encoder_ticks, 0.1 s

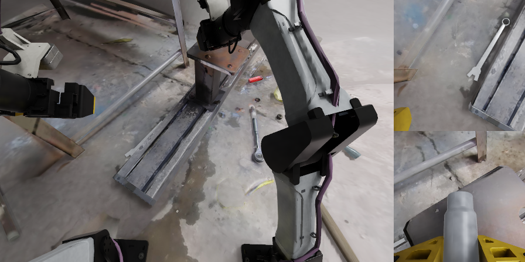R joints 17 130 151 -63 -11 -7, 536 -26 314, 63 40 -67, 51 -86 -4, 23. L joints 13 76 97 -82 6 11, 273 276 322, 48 1 -88, 1 -100 -1, 94. Camera 57 -12 577, 53 3 -84, 3 -100 -1
2246,3532,3764,1329,1922,1965,23,2199,2915,3150,1109,2112,2177,94

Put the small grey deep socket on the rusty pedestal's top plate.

2255,3502,3681,1398,1921,1969,0,2199,2915,3150,1109,2112,2177,94
